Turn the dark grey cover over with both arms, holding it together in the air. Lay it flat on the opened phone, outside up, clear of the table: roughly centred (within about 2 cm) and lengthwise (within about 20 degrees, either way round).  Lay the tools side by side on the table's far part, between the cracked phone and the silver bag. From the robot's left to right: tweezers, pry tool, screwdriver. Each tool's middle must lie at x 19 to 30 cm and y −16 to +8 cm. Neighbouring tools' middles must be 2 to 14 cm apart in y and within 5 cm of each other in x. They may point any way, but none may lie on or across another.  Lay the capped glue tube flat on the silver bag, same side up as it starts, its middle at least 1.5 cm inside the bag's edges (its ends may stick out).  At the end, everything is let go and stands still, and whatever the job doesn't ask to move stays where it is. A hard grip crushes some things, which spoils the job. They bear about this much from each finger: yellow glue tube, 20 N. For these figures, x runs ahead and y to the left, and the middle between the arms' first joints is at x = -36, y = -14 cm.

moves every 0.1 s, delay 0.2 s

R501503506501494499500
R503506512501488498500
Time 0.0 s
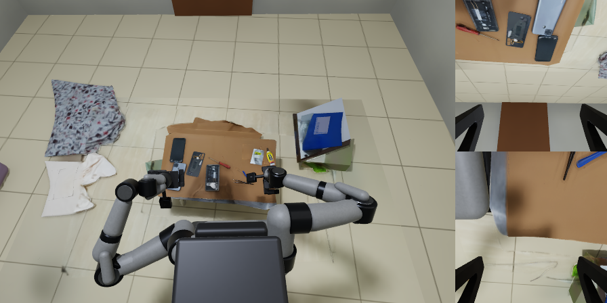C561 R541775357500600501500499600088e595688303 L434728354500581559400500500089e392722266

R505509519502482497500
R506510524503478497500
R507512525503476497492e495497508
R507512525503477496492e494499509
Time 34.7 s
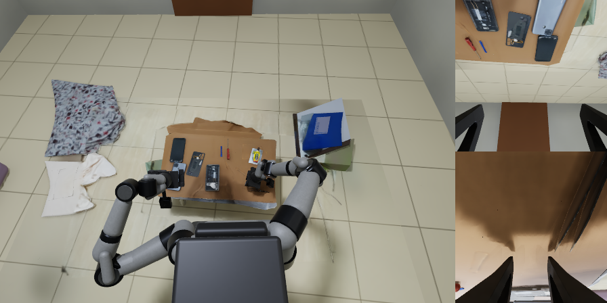C561 R516803372458590510479501402032e564687333 L434728354500581559400500500089e392722266

R536489480
R546498473
R546502474500501499500
R534501480
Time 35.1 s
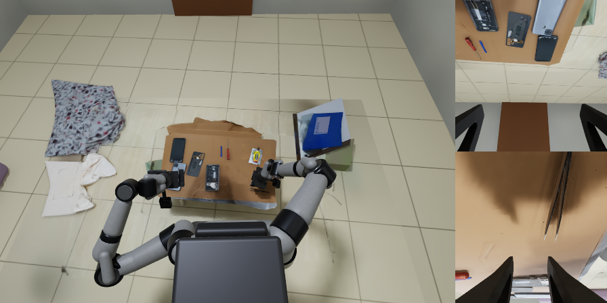C561 R525798368459591510478501402032e568681328 L434728354500581559400500500089e392722266

R525500487
R512499495
R503499498
hold
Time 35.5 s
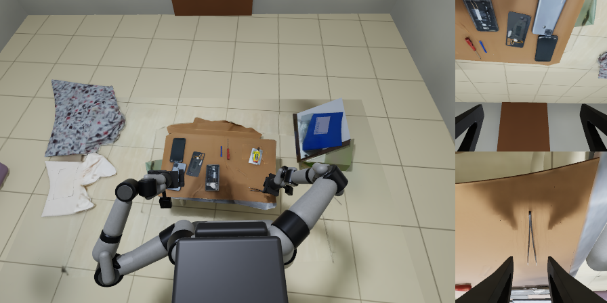C561 R538799360460591510477501403032e574679323 L434728354500581559400500500089e392722266

hold
R499505500
R499510501
R499511501500499500500
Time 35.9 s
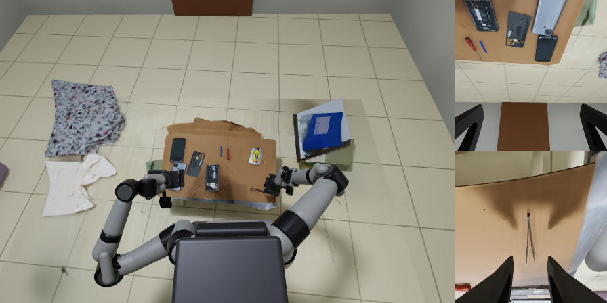C561 R538799360460591510477501403032e574680323 L434728354500581559400500500089e392722266

R498511498
R498508500
R498507501500498500500
R498507501
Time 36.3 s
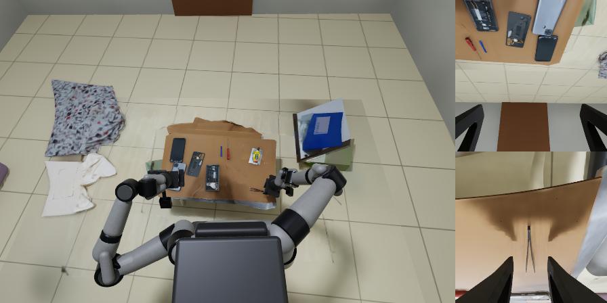C561 R539803360460591510478501402032e574682324 L434728354500581559400500500089e392722266

R497505500
R498505499
R498506500
R498506501
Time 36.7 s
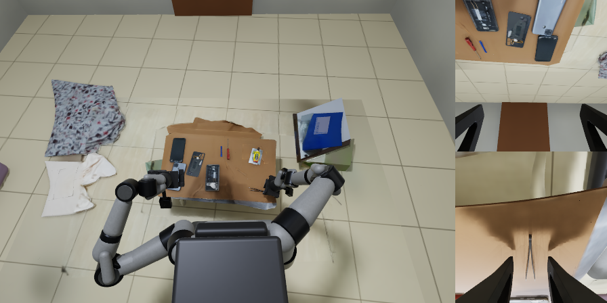C561 R539805360460591509479501402032e574684325 L434728354500581559400500500089e392722266

R498503500
R498501501
hold
R498500501
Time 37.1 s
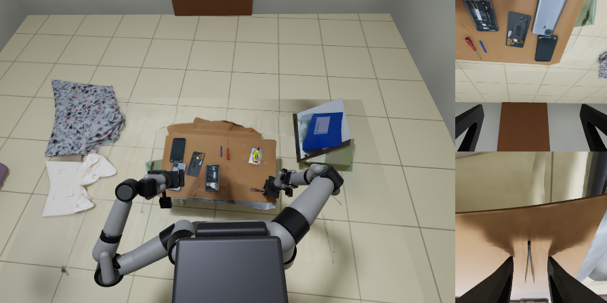C561 R538806360460591509479501402032e573685325 L434728354500581559400500500089e392722266

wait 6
R500500500500500500495
R500500500500500500495
R500500500500500500490
R500500500500500500490
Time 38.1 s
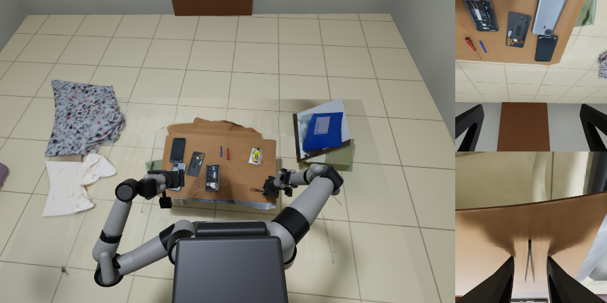C561 R538806360460591509480501402028e573685326 L434728354500581559400500500089e392722266

R500500500500500500490
R500501500500500500490
R501500500500500500491
R500500500500500500493
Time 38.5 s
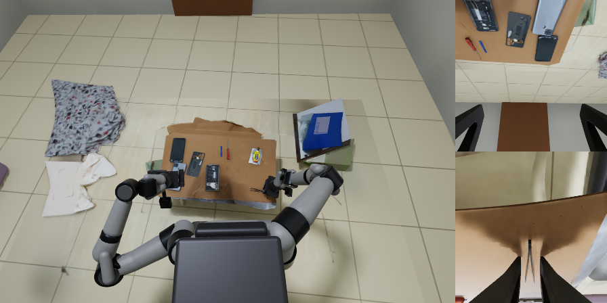C561 R538806360460591509480501402015e573685326 L434728354500581559400500500089e392722266

R500500500500500500495
R500500500500500500495
R500500500500500500495
hold
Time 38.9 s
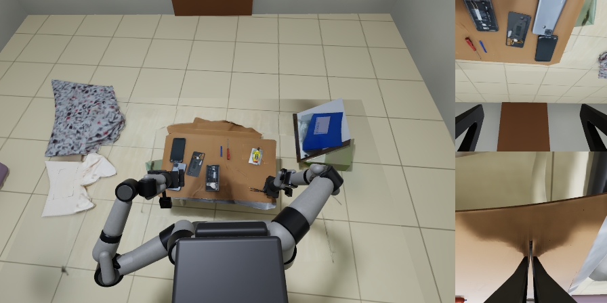C561 R538806360460591509480501402004e573684325 L434728354500581559400500500089e392722266

hold
R500500500500500500505
R498486502
R495473504
R486467513500505500500
R482470521500512500500
R473482523500516500500
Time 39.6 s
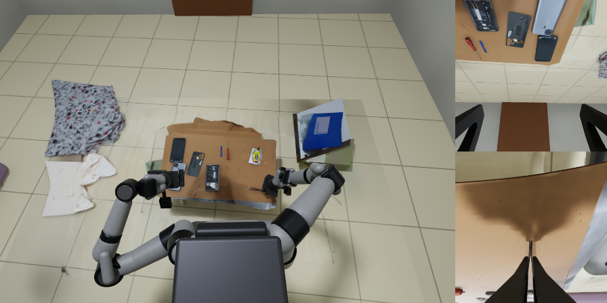C561 R536799362460591510478501403004e573681325 L434728354500581559400500500089e392722266

R472493524500517500500
R480499514500511500500e503508503
R480501512499511501500e504511503
R481504514498516500500
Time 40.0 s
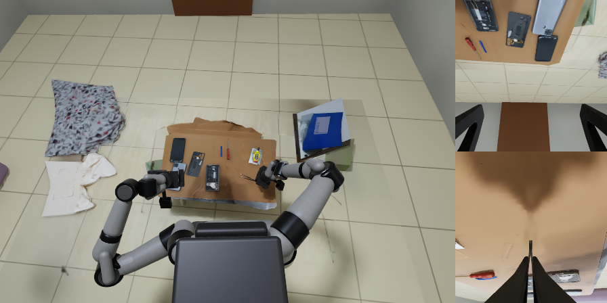C561 R526794371462591519460503408004e571678325 L434728354500581559400500500089e392722266

R486504511498513500500
R478501514499511500500
R476502518499516500500
R481501514499512500500
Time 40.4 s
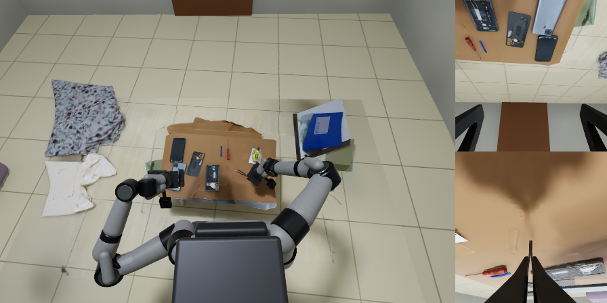C561 R518794378466591525444502417004e570682328 L434728354500581559400500500089e392722266

R479502511499511501500
R480503517499516500500
R482503513499512500500
R476501512499511501500
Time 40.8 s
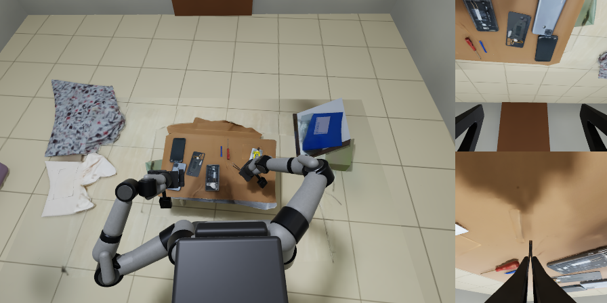C561 R511794384471591531430502428004e567685331 L434728354500581559400500500089e392722266

R477503517498516500500
R482503514499512500500
R476502511499510501500
R476503516498515500500
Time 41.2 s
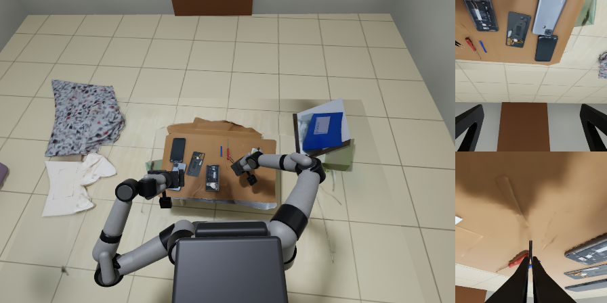C561 R501794393477590537418502444004e562689336 L434728354500581559400500500089e392722266

R481502513498512500500
R475501511499511501500
R476503515499515501500
R481504512499512501500
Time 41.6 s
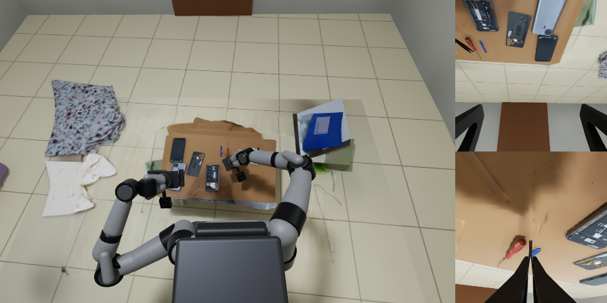C561 R494794399484590540409502459004e556694339 L434728354500581559400500500089e392722266

R475501511499511502500
R475503516498515501500
R480501514499512501500
R474502511499511501500
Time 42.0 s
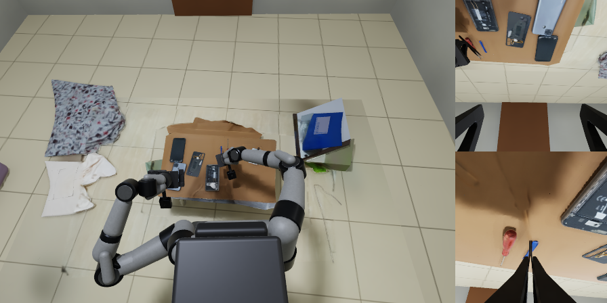C561 R487795407493590542402502478004e549699342 L434728354500581559400500500089e392722266

R474503516499515500500
R478503512499512501500
R476507506498505502500
R481513508498503501500
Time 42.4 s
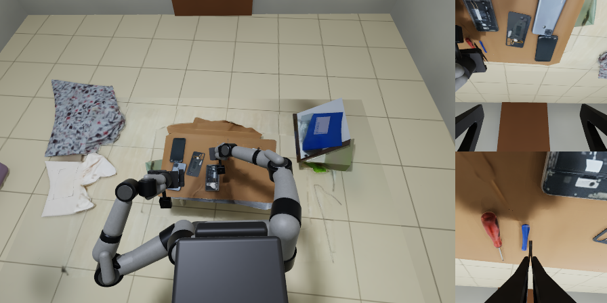C561 R478794414499590544400502495004e539704344 L434728354500581559400500500089e392722266

R485514510499503500500
R483511505499502501500
R485506500
R490507499
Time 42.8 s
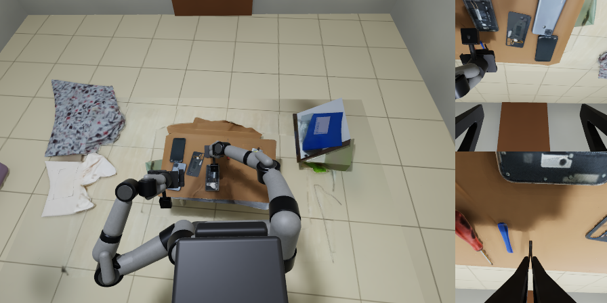C561 R473799418502591542400502501004e530708344 L434728354500581559400500500089e392722266

R494509500
R497510500
R495508499
R493506499
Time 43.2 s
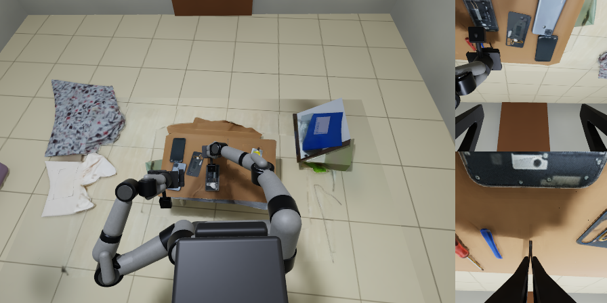C561 R472802419502591542400502501004e525710344 L434728354500581559400500500089e392722266

R495506499
R496507499
R496506499
R496504498
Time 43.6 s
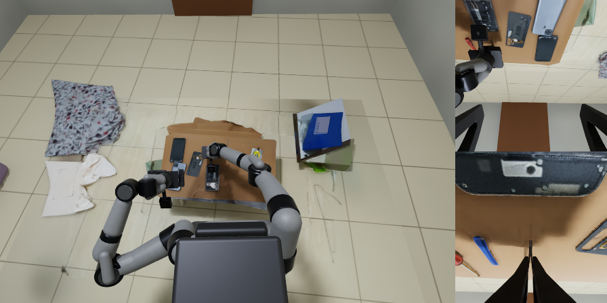C561 R471804419502591542400502501004e523712343 L434728354500581559400500500089e392722266

R495502498500499501524
R497501499500499501524
R498501499500499501517
R499501499
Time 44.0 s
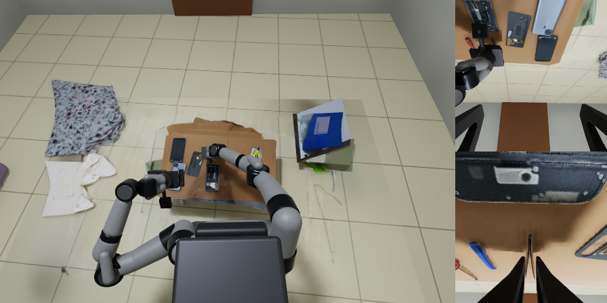C561 R470805419502591542400502501017e521712343 L434728354500581559400500500089e392722266

hold
hold
hold
hold
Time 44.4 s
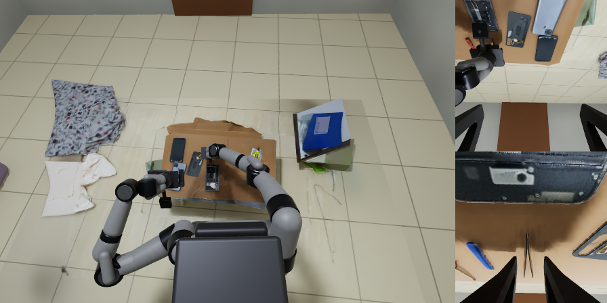C561 R469805419501591542400501500025e522712343 L434728354500581559400500500089e392722266

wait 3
R501494500
R502488500
R501482499
R499476502
R481483493499504499527
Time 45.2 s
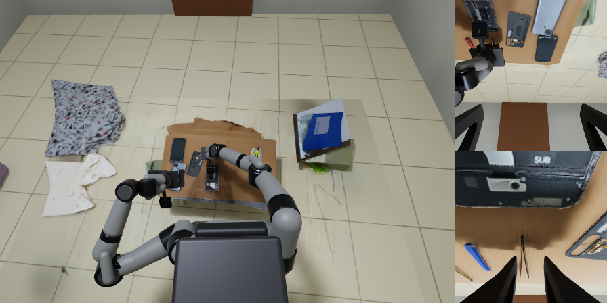C561 R469802417499591541400499499025e523711343 L434728354500581559400500500089e392722266

R466492485498507499527
R454499479495512500540
R450502476493516502528
R461503480494514502527
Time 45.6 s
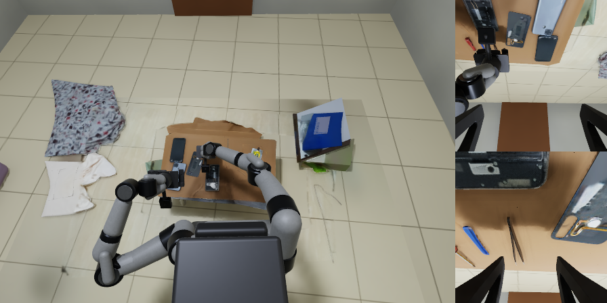C561 R459798414505592540400501508060e519710343 L434728354500581559400500500089e392722266

R471503483495509501514
R486501492498504499508
R497500497
hold
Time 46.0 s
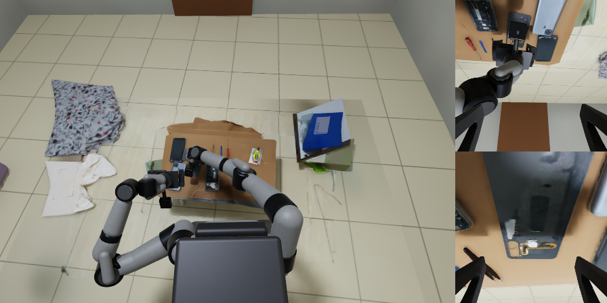C561 R447799408507594533402500522084e508712340 L434728354500581559400500500089e392722266

R503500501
R502500501
R502500500
hold
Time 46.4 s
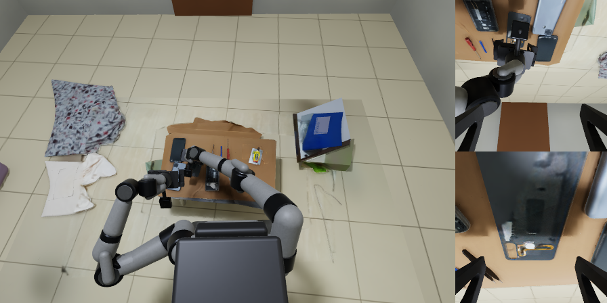C561 R448799409508594533403500523084e507711340 L434728354500581559400500500089e392722266

hold
hold
hold
R498507500
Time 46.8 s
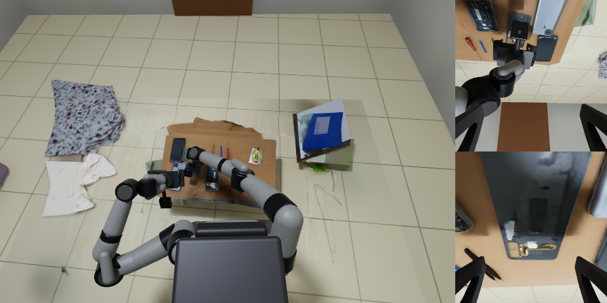C561 R448799408509594533403501523084e506712339 L434728354500581559400500500089e392722266

R497512500
R494514497
R493512495e504518500
R495510497499500502500e507519501
R501511498
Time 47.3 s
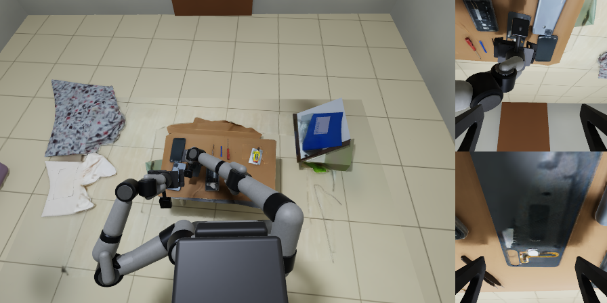C561 R446802409509594533403501523084e504714339 L434728354500581559400500500089e392722266

R505511499
R502508499
R499506499e504514499
R497506498e504516498
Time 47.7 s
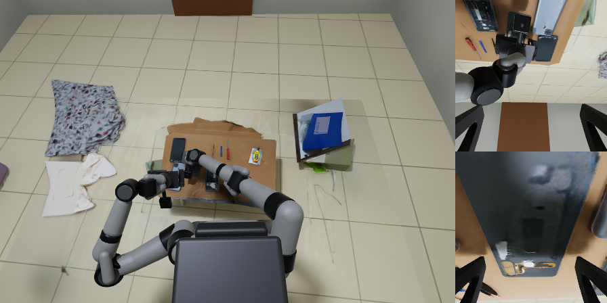C561 R447805409509594532403501524084e505719339 L434728354500581559400500500089e392722266

R500508498
R504507499
R501503499
hold
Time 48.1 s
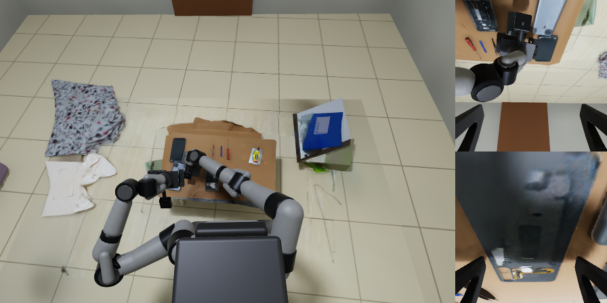C561 R446807408508594532403500524084e505722338 L434728354500581559400500500089e392722266

hold
hold
hold
hold
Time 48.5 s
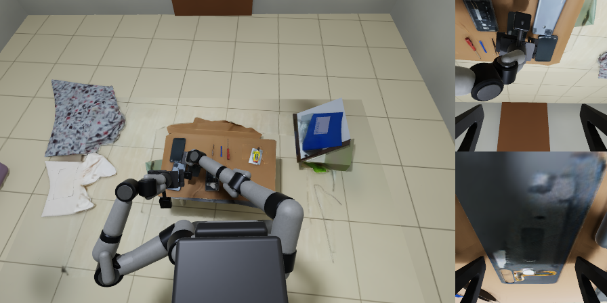C561 R447807408508594532403500524084e505722338 L434728354500581559400500500089e392722266

hold
hold
R499501500
R500502500
hold
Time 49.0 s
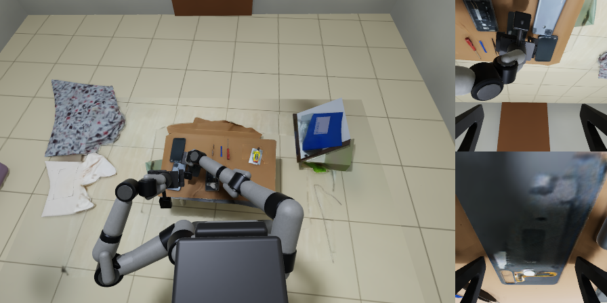C561 R447807408508594532403501524084e505722338 L434728354500581559400500500089e392722266

Re502506499
R500502499e502506499
R501502499
R503501500
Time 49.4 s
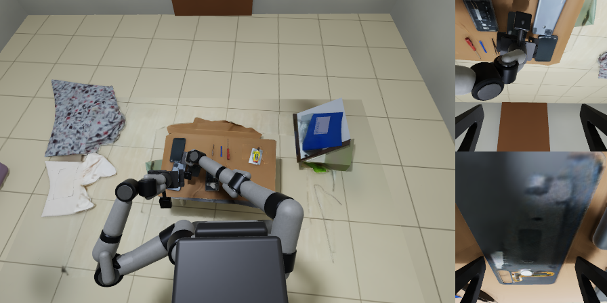C561 R445807408507594533403499523084e505723338 L434728354500581559400500500089e392722266

R503501500
R503501500
R503501501
R503501501
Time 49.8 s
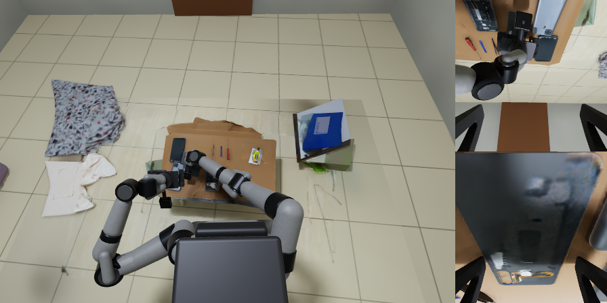C561 R445807408507594533403499523084e505723338 L434728354500581559400500500089e392722266

hold
hold
hold
R500501499500500500495
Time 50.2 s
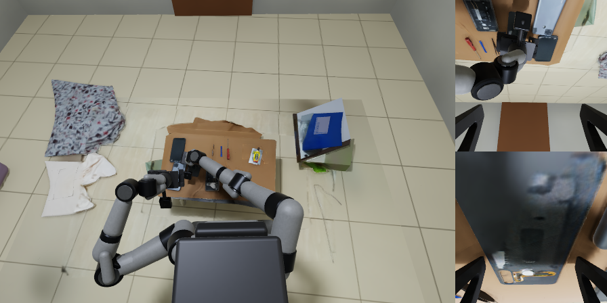C561 R446807408508594533403500524084e506723338 L434728354500581559400500500089e392722266

R500501499500500500495
R500501499500500500495
R499500499499500500490
R499500499499500500495
R499500499500499500490
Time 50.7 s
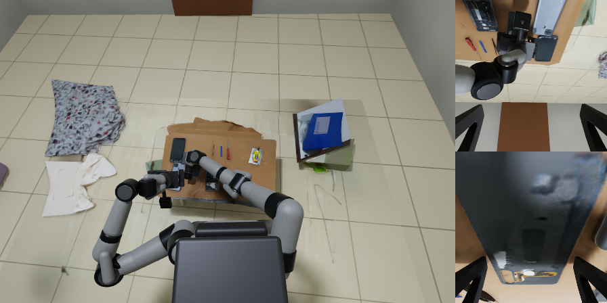C561 R446807408508594532403500524077e506724338 L434728354500581559400500500089e392722266

R498500499500499500490
R499500500500500500490
R499501499500500500490
R499501499500499500495
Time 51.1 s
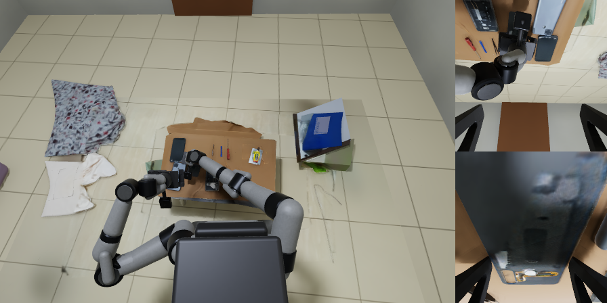C561 R446807408509594532403501524072e506723338 L434728354500581559400500500089e392722266

R499501500500499501495
R499501500500500501495
R499501500500500501505
hold
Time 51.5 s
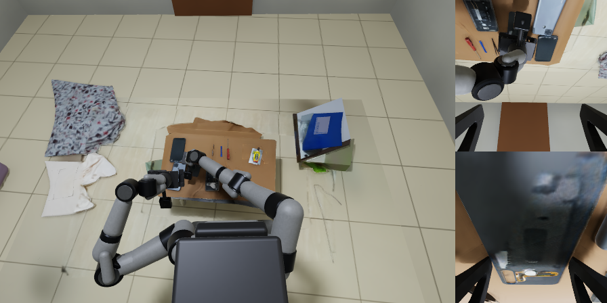C561 R446807408509594532403501523072e507723338 L434728354500581559400500500089e393723265

hold
R500486500 L500503501499500494500
R500471499 L501505503499500488500
R505453501500500502500 L499507505498499480500
R507440506501500506500 L499508505498499477500
R509440500498498511500 L499509506498498476500
R512444496497498515500 L500508506498499476500e508523498
